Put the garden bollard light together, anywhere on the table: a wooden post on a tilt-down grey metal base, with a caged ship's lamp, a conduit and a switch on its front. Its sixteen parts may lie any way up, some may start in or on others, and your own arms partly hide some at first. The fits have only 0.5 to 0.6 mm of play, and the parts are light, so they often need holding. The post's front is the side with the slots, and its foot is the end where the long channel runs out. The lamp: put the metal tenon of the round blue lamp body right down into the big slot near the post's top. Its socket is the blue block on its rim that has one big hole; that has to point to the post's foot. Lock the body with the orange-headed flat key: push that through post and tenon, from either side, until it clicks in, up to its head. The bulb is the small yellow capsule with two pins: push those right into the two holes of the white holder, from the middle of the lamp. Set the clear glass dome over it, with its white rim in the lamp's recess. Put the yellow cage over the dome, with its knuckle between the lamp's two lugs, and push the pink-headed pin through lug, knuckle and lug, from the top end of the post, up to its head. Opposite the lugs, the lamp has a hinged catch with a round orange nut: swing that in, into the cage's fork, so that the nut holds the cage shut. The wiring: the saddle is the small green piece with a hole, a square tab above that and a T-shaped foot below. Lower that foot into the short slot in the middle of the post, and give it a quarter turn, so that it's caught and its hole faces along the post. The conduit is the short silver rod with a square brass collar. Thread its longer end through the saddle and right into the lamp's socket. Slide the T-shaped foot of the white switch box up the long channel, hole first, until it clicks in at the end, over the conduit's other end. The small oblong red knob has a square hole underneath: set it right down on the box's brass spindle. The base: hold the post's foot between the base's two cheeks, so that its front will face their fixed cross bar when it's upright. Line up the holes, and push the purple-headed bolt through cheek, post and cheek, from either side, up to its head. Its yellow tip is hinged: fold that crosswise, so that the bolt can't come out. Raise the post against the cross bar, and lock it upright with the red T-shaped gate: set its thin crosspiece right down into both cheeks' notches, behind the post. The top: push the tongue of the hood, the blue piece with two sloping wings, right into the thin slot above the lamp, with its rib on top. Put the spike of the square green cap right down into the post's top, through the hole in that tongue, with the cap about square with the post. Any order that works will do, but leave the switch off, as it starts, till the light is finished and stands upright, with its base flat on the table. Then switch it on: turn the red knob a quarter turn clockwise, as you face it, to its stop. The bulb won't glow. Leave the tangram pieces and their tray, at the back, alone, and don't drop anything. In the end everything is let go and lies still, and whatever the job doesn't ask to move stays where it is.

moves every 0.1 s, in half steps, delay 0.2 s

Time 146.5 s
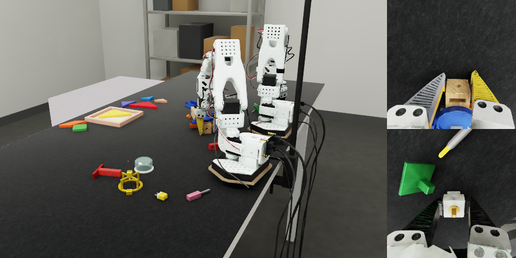C519 R561578510499600500597501525023 L508579471499600496402499481025

L502506504
L502504504503502501504
L503504505
L503506505
L503506505
L501496506503502501514
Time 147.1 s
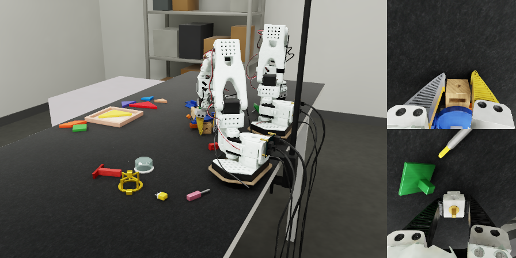C519 R561578510499600500597501525023 L508579471499600496402499481025

L501488506504500500511
L503488510507500501507
L504488512507500501500
L502488512507500501500
L501490511507500501500
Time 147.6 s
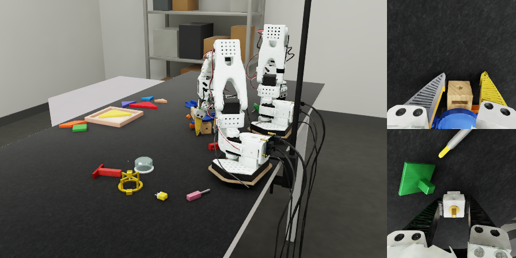C519 R561578510499600500597501525023 L509579471499600495402499482034

L500490509507498501500
L501490506505498502500
L500490509507500501500
L500492509507500501500
L500494504
